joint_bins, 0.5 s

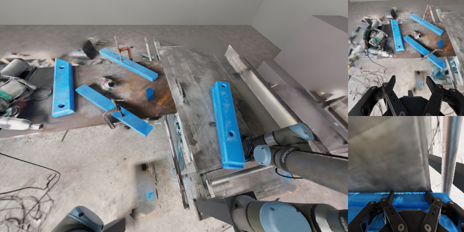R joints -104 -92 -149 -28 112 90, 290 -487 12, 9 34 -94, -97 24 0, 88. L joints -46 -55 -109 -86 72 40, 377 433 432, 47 -2 -88, 0 -100 2, 88. Camera 151 8 705, 52 -18 -84, -19 -98 9

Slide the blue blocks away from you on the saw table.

147 132 119 144 125 159 255 128 128 128 128 128 128 255
